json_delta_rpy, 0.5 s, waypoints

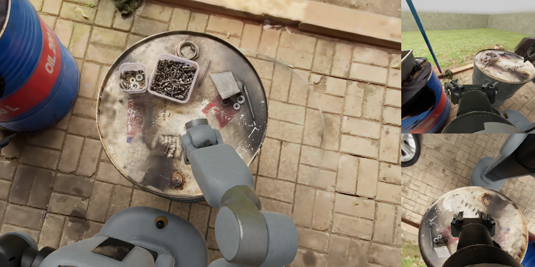R 388 -114 75, -1 2 -100, -51 86 3, 58. L 299 466 185, 76 -31 -57, -37 -93 1, 102. Camera 237 -169 1327, 18 6 -98, 31 -95 0

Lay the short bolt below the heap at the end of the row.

{"right": {"position": {"x": 11.9, "y": 5.4, "z": 11.5}, "rotation": {"roll": -1.2, "pitch": -0.7, "yaw": -31.0}, "grip": 0.59}}
